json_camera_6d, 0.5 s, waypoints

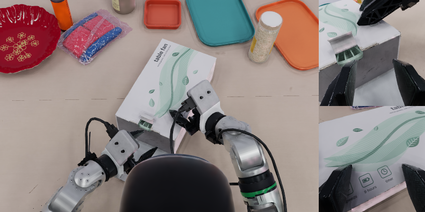R 54 -2 848, -58 -36 73, 77 -55 33, 59. L -27 78 815, 71 -41 58, 63 73 -26, 43. Camera 815, 1 -53 -85
{"right": {"position": [0.054, -0.002, 0.848], "rotation": [-0.281, -0.754, -0.593, 0.768, -0.548, 0.333], "gripper": 0.059}, "left": {"position": [-0.027, 0.078, 0.815], "rotation": [0.314, -0.550, -0.774, 0.632, 0.730, -0.262], "gripper": 0.043}}

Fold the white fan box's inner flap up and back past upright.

{"right": {"position": [0.056, 0.006, 0.855], "rotation": [-0.287, -0.775, -0.563, 0.770, -0.536, 0.346], "gripper": 0.060}, "left": {"position": [-0.016, 0.072, 0.822], "rotation": [0.317, -0.548, -0.774, 0.628, 0.733, -0.262], "gripper": 0.044}}
